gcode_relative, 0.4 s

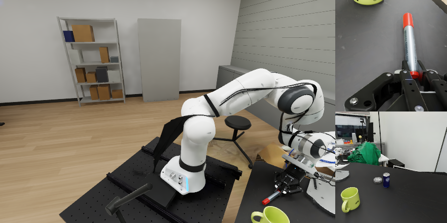R 375 238 15, -36 -67 -64, -87 49 -1, 18. Camera 206 -524 720, -50 76 -42, 84 55 0

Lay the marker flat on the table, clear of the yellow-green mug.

G91 G1 X0.0 Y3.6 Z8.7 A0.6 B0.4 C0.2 S76.7
